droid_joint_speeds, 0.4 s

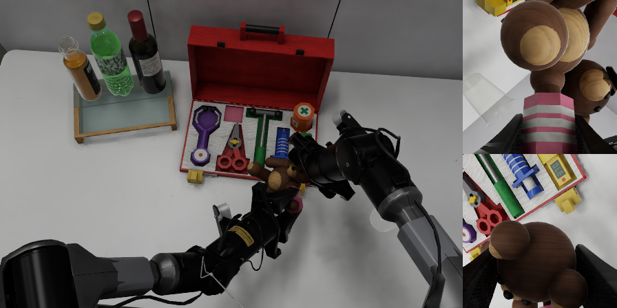R joints 23 97 -74 7 52 56, 352 -125 171, 30 25 -92, -54 -75 -38, 54. L joints -66 107 -54 -41 -36 -97, 289 -103 168, 71 -63 -33, 59 27 76, 34. Camera 4 -22 954, 42 4 -91, 10 -99 0

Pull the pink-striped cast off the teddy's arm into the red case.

[0.04, -0.05, 0.09, -0.13, -0.16, 0.23, 0.87, 0.05, -0.08, 0.08, 0.35, -0.02, -0.17, 1.00]
